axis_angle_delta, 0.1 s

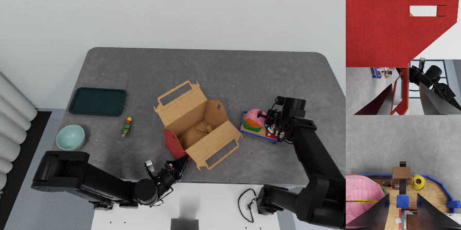R 324 -376 119, 61 -20 -77, -30 -95 1, 30. L 120 2 163, 74 -68 -2, 3 0 100, 29. Camera -137 34 872, 53 2 -85, 3 -100 -1

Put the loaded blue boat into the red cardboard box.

right position: 0.0 0.0 0.3; rotation: -0.15 -0.99 -0.04 0.6; gripper: 3.0
left position: 1.4 -1.8 0.4; rotation: -0.10 -0.39 -0.92 1.1; gripper: 2.8
